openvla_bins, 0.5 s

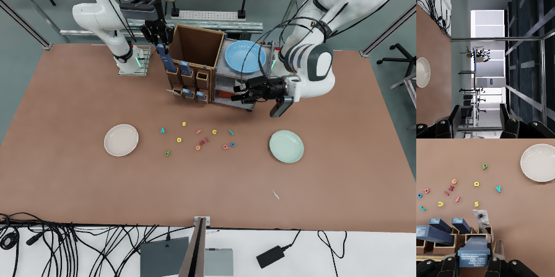R -191 -370 675, 3 60 80, -96 -20 19, 33. L 96 -162 584, -99 14 -6, 1 -32 -95, 56. Camera 930, 1 -32 -95

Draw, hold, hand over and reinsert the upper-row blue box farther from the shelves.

132 138 142 142 122 129 95 128 128 128 128 128 128 161
